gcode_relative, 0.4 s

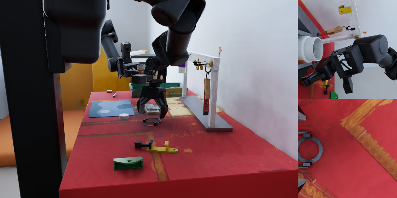R 222 -148 29, -12 -12 -99, -71 71 0, 90. L 217 68 175, 39 -92 -6, -91 -38 -13, 41. Camera 73 -1070 334, 15 96 -24, 99 -15 0

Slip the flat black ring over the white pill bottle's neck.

T1 G91 G1 X-1.0 Y-1.5 Z-10.9 A-0.4 B-0.1 C0.6 S91.0
T2 G91 G1 X0.0 Y0.0 Z0.0 A0.0 B0.0 C0.0 S0.0
